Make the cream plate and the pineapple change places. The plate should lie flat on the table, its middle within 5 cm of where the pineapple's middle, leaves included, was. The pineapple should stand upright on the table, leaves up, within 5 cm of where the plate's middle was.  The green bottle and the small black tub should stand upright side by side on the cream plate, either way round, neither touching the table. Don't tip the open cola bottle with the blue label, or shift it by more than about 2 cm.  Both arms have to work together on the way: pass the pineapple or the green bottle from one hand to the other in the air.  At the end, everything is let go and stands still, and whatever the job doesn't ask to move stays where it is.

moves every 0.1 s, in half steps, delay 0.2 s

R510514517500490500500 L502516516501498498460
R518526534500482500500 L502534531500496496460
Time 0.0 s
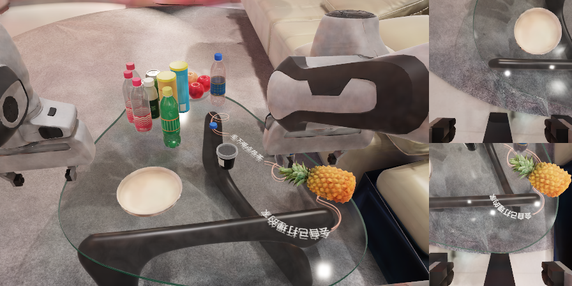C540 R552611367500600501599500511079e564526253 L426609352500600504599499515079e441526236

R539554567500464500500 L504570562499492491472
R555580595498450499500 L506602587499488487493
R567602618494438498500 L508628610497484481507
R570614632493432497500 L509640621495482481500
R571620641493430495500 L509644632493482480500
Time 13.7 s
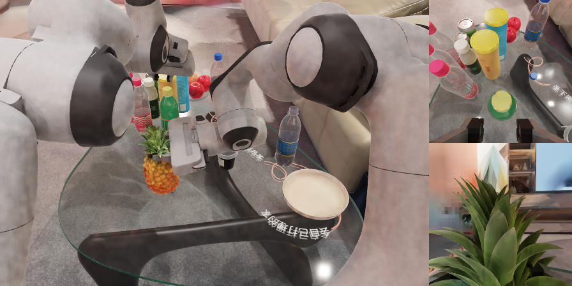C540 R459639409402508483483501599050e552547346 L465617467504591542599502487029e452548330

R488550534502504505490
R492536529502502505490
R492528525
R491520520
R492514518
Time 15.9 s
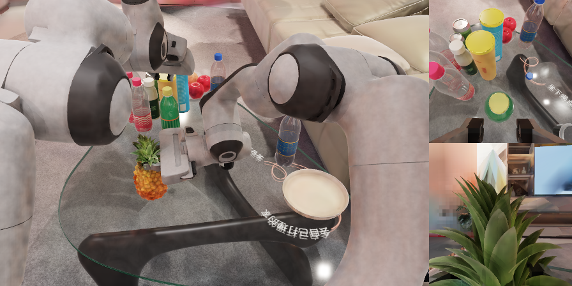C540 R455650414401504484484500599049e550560355 L465617468507591541599499484029e451549331

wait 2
R500500496500500500529 L501500498500498500531
R500500496500500500529 L501500498500500500531
R501500498501500498527 L501500498500500500519
R501498498501500498507
hold
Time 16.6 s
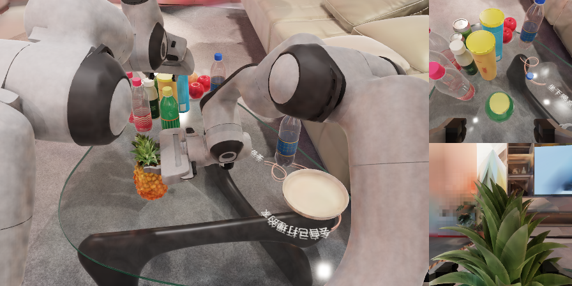C540 R455650414401504484484500599078e550560355 L465617468507591541599499484061e451549331

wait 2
R524498504 L501522509
R549496508 L501544518
R583494514 L502562527
R609490516 L502572536
R622490519492510488500 L504568543
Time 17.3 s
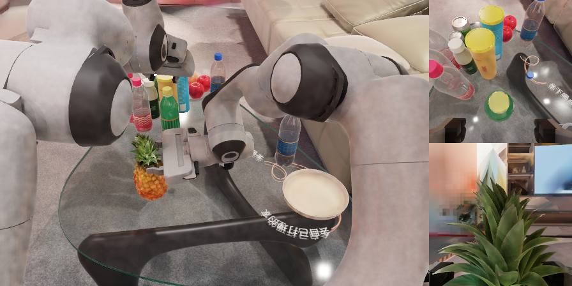C540 R459651416401506484484500599078e552559354 L465620467507592539599500484061e452551332

R626494521484518476500 L504560547505498498500
R608496517475528461500 L502552546507498499500
R586500517470534448500 L503546545508498497500
R567500516469538441500 L501530538506498496500
R557500513467540440500 L500518530506498496500
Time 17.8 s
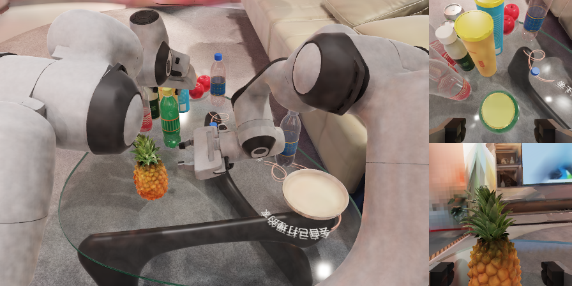C540 R482654422402520496498510600078e558553351 L466632471505592539599501484061e453557337

R553502514467542440500 L501506524506498496500
R555504515467542440500 L500502520506498496500
R558506516467542440500 L501500518504498495500
R559508519467542440500 L501502518504498495500
R560508521469544441500 L500504515504498495500
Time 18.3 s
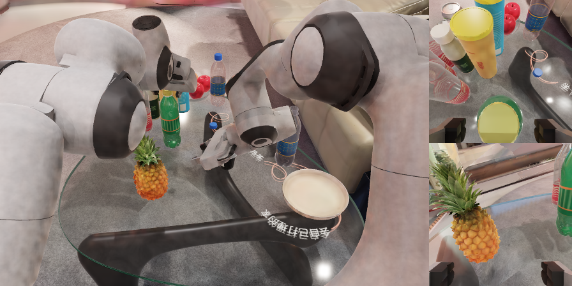C540 R492656426416554510526523594078e554544343 L466634473505592539599501484061e453560339

R559510521469544441500 L500506511
R559510521470544444500 L501504507
R559512521470546444500
R559512521470548442500
R560512523470548442500 L501496498
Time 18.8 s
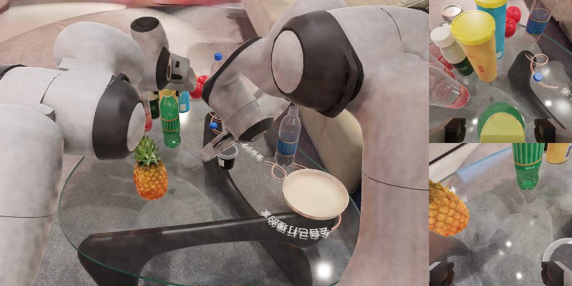C540 R506659431451586514560522577078e545541338 L466634475507591541599500485061e452562340

R558514527472548443500
R555516530472546443500
R546518530473540452500 L500500496
R540518530477534458500 L500500496
R523516527486524472500 L500500496
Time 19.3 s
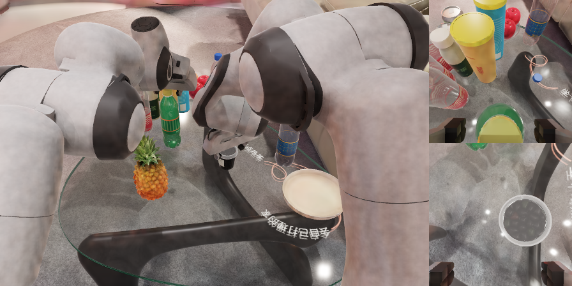C540 R517661433488599506583507555078e537542336 L466634476507591542599499485061e452562340

R511512520492516483500 L500500496
R503506514493510491500 L500500496
R500502511494508493500 L500500496
R501498509496506494500 L500500496
R499498508495506496500 L500500496
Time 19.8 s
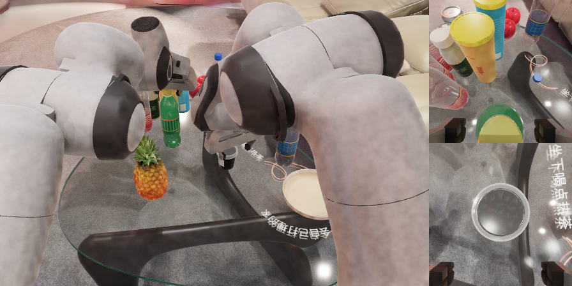C540 R520663435498600502588501548078e532546338 L466634476507591542599499485061e452562340

R498500506497504497500 L500500496
R498502506 L500500496
R498502504
hold
hold
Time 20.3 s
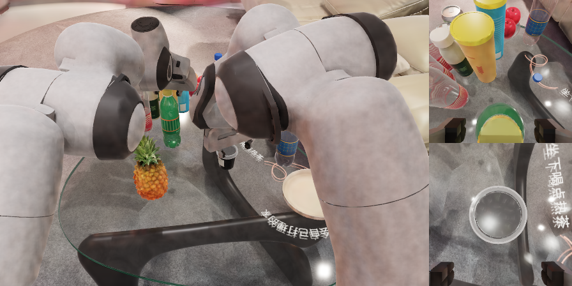C540 R520663436500600500589500546078e531547338 L466634475507591541599499485061e452562340

L499496497
L499496497
hold
hold
hold
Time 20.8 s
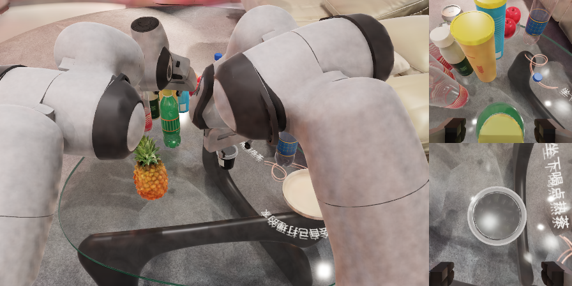C540 R520663437500600500589500545078e530547338 L466634475507591541599499485061e452562340

hold
hold
hold
R499520502 L499500502500500500460
R498540506 L499500502500500500460
R493566510 L499500502500500500460
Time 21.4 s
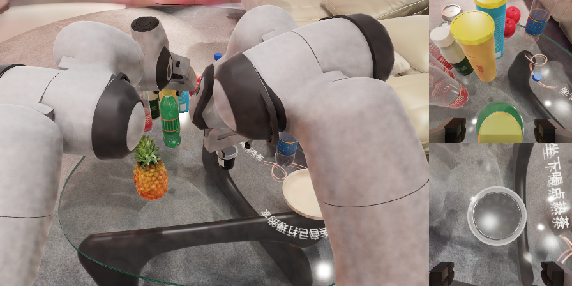C540 R520663437500600500589500545078e530548339 L466634475507591541599499485044e452562339

R490586519 L499500502500500500470
R484582537 L499500502500500500470
R481570550 L499500502500500500470
R477546560 L499480502
R473528563505500504500 L499460502
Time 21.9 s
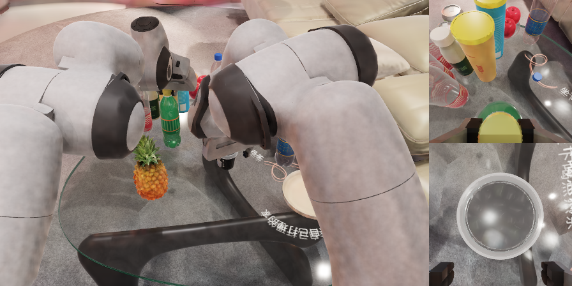C540 R519674437502600497589500546078e528553343 L466634475507591541599499485030e452561339

R473518558 L499434502
R473514554 L501410503
R482512538 L501398503
R488512528 L503396503
R493512517 L503420503
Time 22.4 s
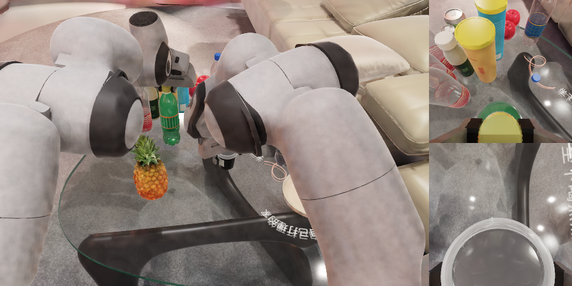C540 R515676445501600500589499547078e527560347 L466628475507591541599499485030e452559338

R495510511 L500448504
R496508509 L500468504
R497508507 L499480506
R497506507 L499480506
R498504506 L501480507
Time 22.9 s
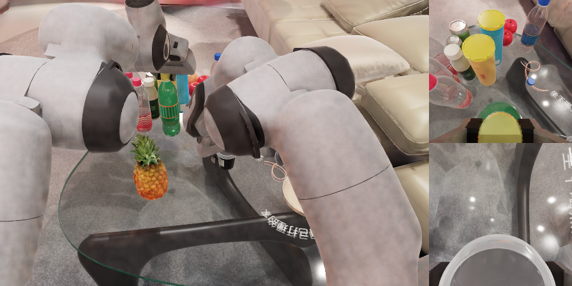C540 R514677447501600500589499546078e527562348 L466620474508591541599498485030e451556337

R498502504 L501480507
L499482506
L499490506
L498496504
hold
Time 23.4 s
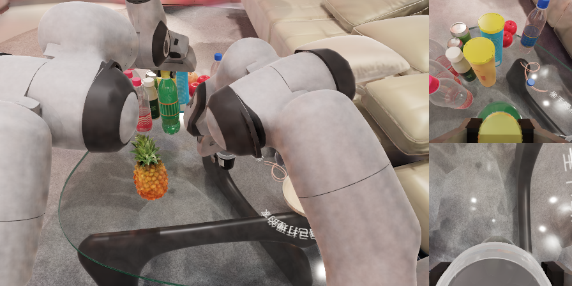C540 R514678448500600499589500545078e527563349 L466617475507591541599499485030e451556337

L499504502
L499506502
L499504502
L499504502
L499504502
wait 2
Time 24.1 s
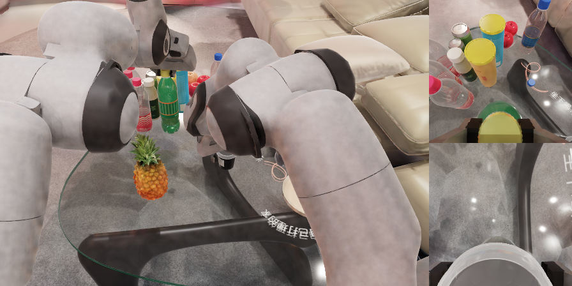C540 R514678448500600499589500545078e527563349 L466618475507591541599499485030e451556337

hold
hold
hold
R501500498501500498460
R501500498501500498460
R501500498501500498460
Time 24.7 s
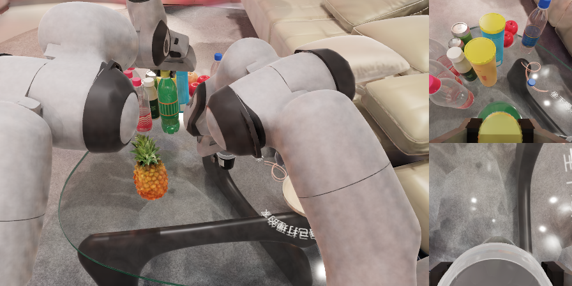C540 R514678448500600499589500545061e527563349 L466618475507591541599499485030e451557337

R501500498501500498460
R501500498501500498460
R501500498501500498460
R501476498
R501452498
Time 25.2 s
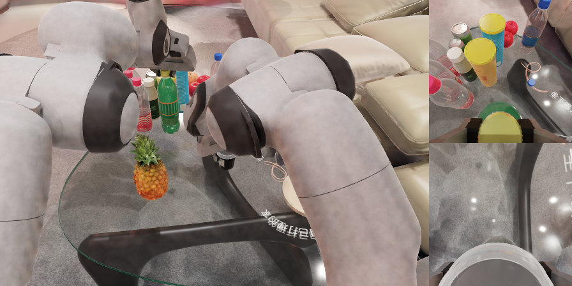C540 R514678448500600500589500545060e528562348 L466618475507591541599499485030e451557337

R516430472 L507500488502506501490
R531414443 L515500474500512500490
R557426396 L530500445500524500490
R578444357 L544502417498534499490
R599460342 L553498386498544499490
R612472339502494501490 L559492362496550498490
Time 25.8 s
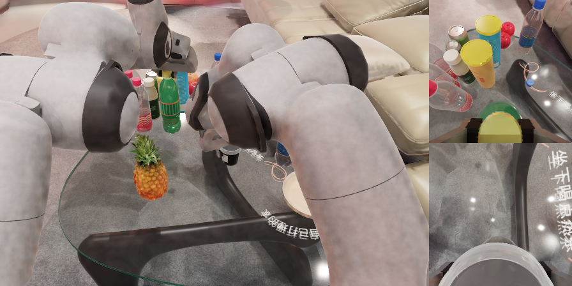C540 R519669440501600499590500544060e530553343 L469619474509590542598500479030e451554335

R631474366504492502490 L559488347496552498490
R642474395506492502490 L558488338496554498490
R651476440506492502490 L556490333496554498490
R657478473506492502490 L557492331497554497490
R657482499506492502490 L554494332497554497490
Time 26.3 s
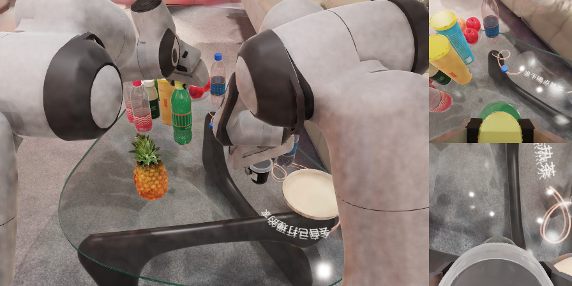C540 R543667419501600497590500543060e539540334 L481618456520591537587501451030e450543325

R655486514506492502490 L553496334497554497490
R651490523506492502490 L551496335498554499490
R647490528506492501490 L550496336498554499490
R611512530504492500490 L552496337500554500490
R576536526504492502490 L550496336500554500490
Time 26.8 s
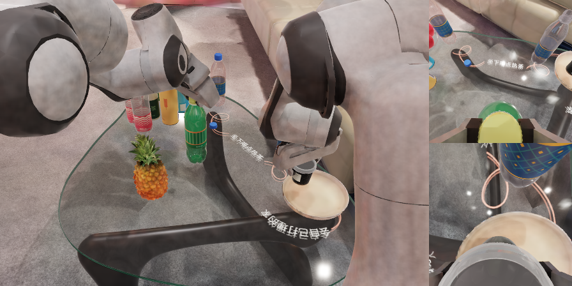C540 R574665420500600499590500543060e550538336 L493618433531591528567500425030e447532313

R534558521502492501490 L550496336498554499490
R507570520502492501490 L547496338498552499490
R498562521503494499490 L542498344498550499490
R498548521504494500490 L538498349498548499490
R500536520506494501490 L526498372496540498490
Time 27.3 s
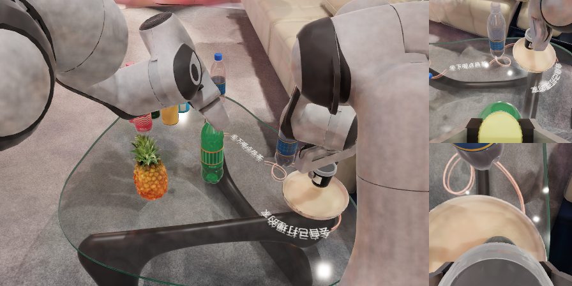C540 R584672420500600497590501543060e555541341 L505618411538591518540501408030e447526302

R505528519506494501490 L517498392496532498490
R506518518506494501490 L506500420498522499490
R506512518506496502490 L499500441498514499490
R504506517507496503490 L494502452496510498490
R504504517507496503490 L494502458496506498490
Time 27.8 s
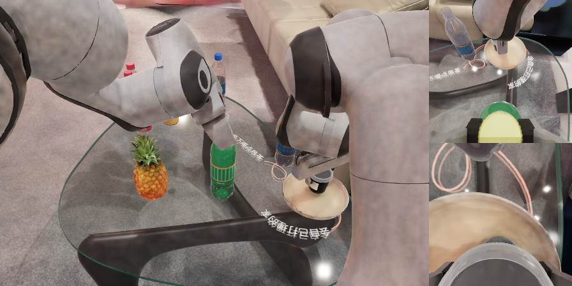C540 R583676421501600497590501544060e554545344 L510617399540591511525501403030e447524294

R504504517506494501490 L495502461496506498490
R504504517506494501490 L495502461496506498490
R503504514504496500490 L495500465
R501506509 L498498475
R500504504 L500496485
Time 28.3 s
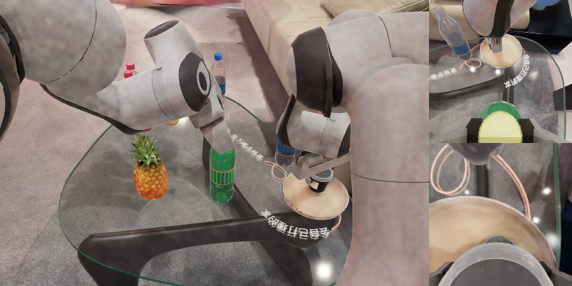C540 R584677422500600499589500545060e555545344 L509618395541591509522500402030e447523292

R500504500 L501498494
R500504500
R501504498 L502502505
R501504498 L501504507
L501502507
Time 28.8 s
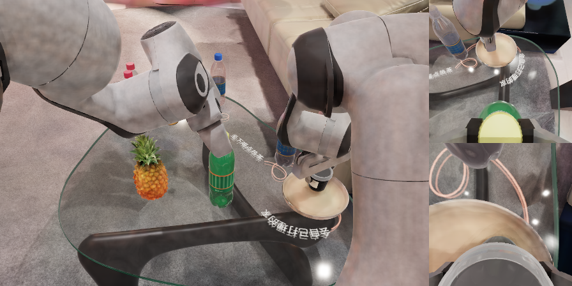C540 R584677423500600500589500546060e555545345 L509617393541591509521500402030e446522290

L501502507
L501502507
L501502507
L501502507
L501502507
R501504498500500500518 L501502507
R501504498500500500518 L501502507
R501504498500500500517 L502500505
L500500504
R498490504
R498484506
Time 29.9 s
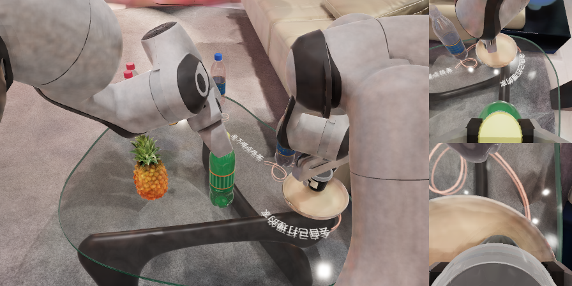C540 R584679422501600499589500545078e555546346 L509617393541591508521499402030e447522290

R498484506
R508484482
R517482459
R524470434501496507500
R527454416504494510500
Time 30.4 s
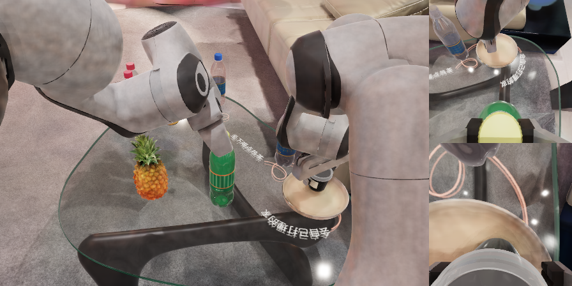C540 R585678423501600500589499546078e556545344 L509617393541591508521499402030e447522290

R506414414512482527500
R486378416520470541500
R442372426527458555500
R410380431529450564500
R381404438531444570500
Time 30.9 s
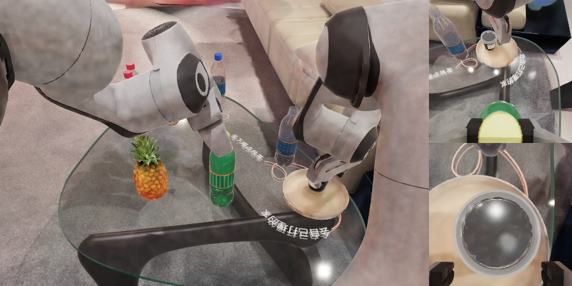C540 R587667413484598507582509556078e563537335 L509617393541591508521499402030e447522290

R366424443532440572500
R361438448532440572500
R364444451532440572500
R367446455534440573500
R371444456534442573500
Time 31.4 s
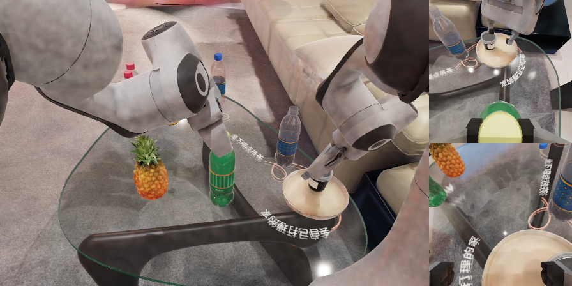C540 R564652406438577513547524585078e568528322 L509617393541591508521499402030e447522290

R372444459533442575500
R374448464533442575500
R374454468532442574500
R375460471530444573500
R385476475521454557500
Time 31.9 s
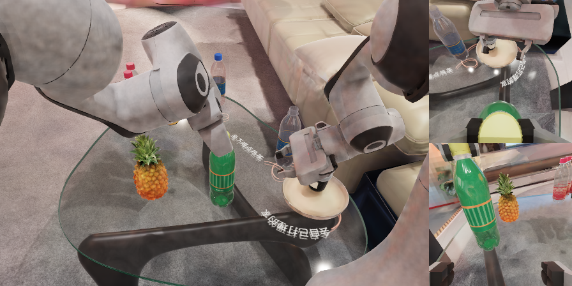C540 R540640399408539497503513599078e570530324 L509617393541591508521499402030e447522290

R393490476514466543500
R407502478506478527500
R419506476500486515500
R426508475496492509500
R427510473496494505500
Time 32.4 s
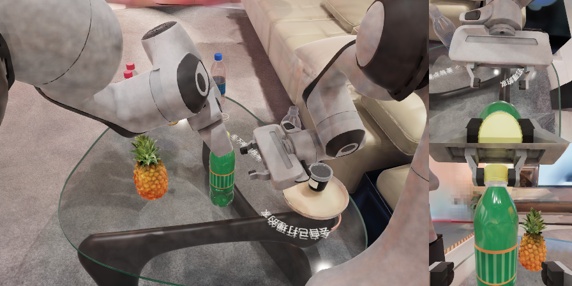C540 R520638396403516482482498598078e570534331 L509617393541591508521499402030e447522290

R429514472495496502500
R432520471496496498500
R451520473494496498500
R471518477494496498500
R487514479494498498500
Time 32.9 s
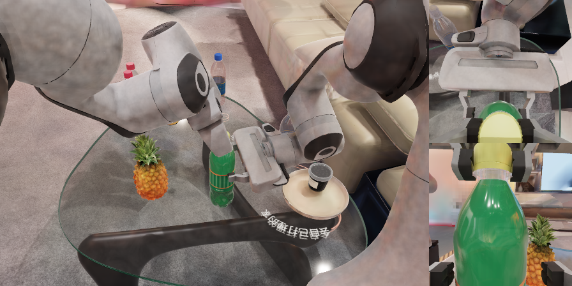C540 R508638394403513481480498598078e567535333 L509617393541591508521499402030e447522290

R496514483
R496514483
R496512483
R495512485
R496508490
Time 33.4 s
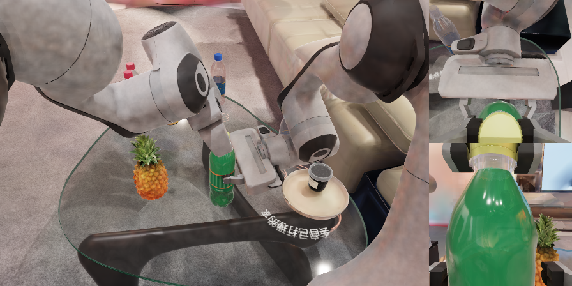C540 R507639393403513480480499598078e566535333 L509617393541591508521499402030e447522290

R496504494
hold
hold
hold
hold
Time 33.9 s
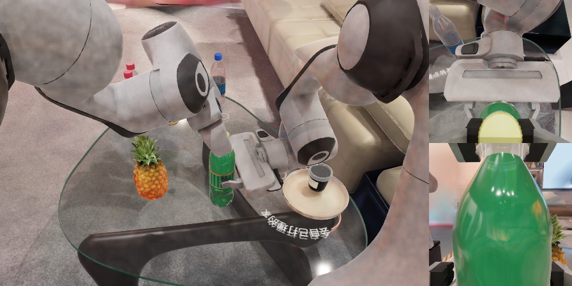C540 R506640392403513479479500598078e566535333 L509617393541591508521499402030e447522290

hold
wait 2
R500498504500498500460
R499498508500498500460
R498496506500498500460
R500496504500498500460
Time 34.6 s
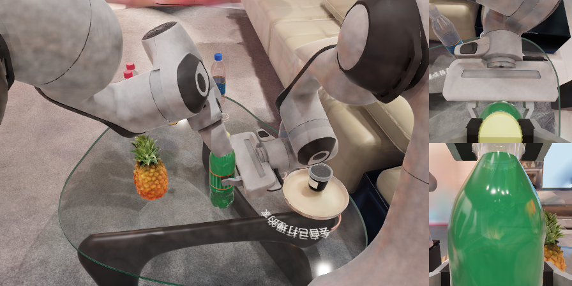C540 R506640392403514480480500598063e565535333 L509617393541591508521499402030e447522290

R500498504500498500460
hold
hold
hold
hold
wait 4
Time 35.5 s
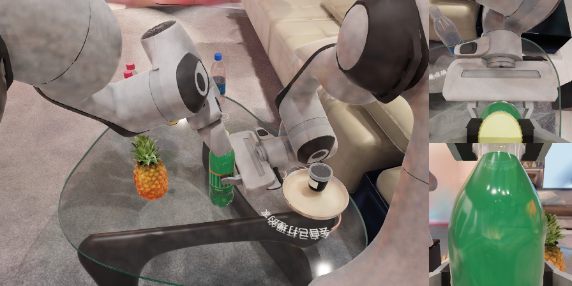C540 R506640393403514479479499598062e565535334 L509617394541591509521500402030e447522290

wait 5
L503502499500500500540
L503502499500500500540
L503502499500500500540
R500496500 L501504498498500499524
R499490497 L500506500498500499506
R498488495 L500506500498500499505
